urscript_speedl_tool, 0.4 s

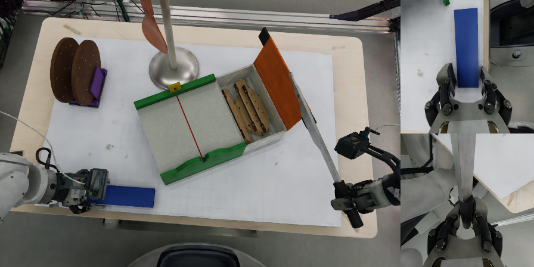R 276 706 80, -57 81 -12, 72 57 40, 13. L -248 887 124, 62 79 -1, -8 5 -100, 58. Camera 906, 0 95 31, 100 0 0

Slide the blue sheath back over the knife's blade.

speedl(in_tool([0.000, 0.000, 0.000, 0.00, 0.00, 0.00]), a=5) # right
rq_move(255) # right
speedl(in_tool([0.002, -0.002, -0.001, 0.02, 0.00, 0.01]), a=5) # left
rq_move(233) # left
